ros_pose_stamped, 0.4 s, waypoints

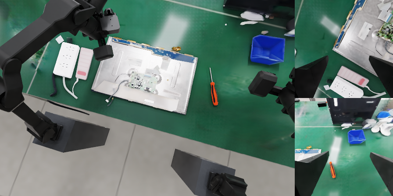R 354 -356 286, 75 -1 -66, -2 -100 -1, 85. L 398 215 160, 29 -10 -95, -84 -50 -21, 86. Camera 89 -39 781, 21 6 -98, 28 -96 0
right_pose: {position: {x: 0.3538, y: -0.3563, z: 0.2858}, orientation: {x: 0.911, y: -0.010, z: 0.412, w: 0.001}}
right_gripper: {position: 0.0855}
left_pose: {position: {x: 0.3979, y: 0.2152, z: 0.1602}, orientation: {x: -0.852, y: 0.501, z: -0.150, w: 0.032}}
left_gripper: {position: 0.0860}

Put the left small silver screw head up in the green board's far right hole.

right_pose: {position: {x: 0.3538, y: -0.3563, z: 0.2860}, orientation: {x: 0.911, y: -0.010, z: 0.413, w: 0.001}}
left_pose: {position: {x: 0.3795, y: 0.1456, z: 0.0871}, orientation: {x: -0.705, y: 0.709, z: -0.019, w: 0.009}}
